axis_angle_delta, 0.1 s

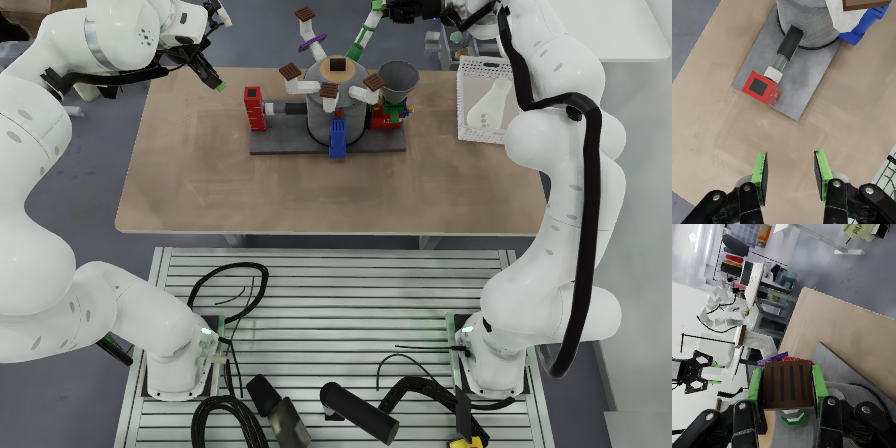R 772 -101 279, 13 96 -25, 40 -28 -87, 39. L 504 287 302, 23 -28 -93, -83 -55 -3, 41. Camera -192 25 1009, 43 -2 -91, 0 -100 2

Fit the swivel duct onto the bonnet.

right position: -0.6 0.3 -0.4; rotation: 0.14 -0.06 -0.99 0.1; gripper: 0.0
left position: 0.0 0.0 0.0; rotation: -0.01 0.57 0.82 0.1; gripper: 4.1
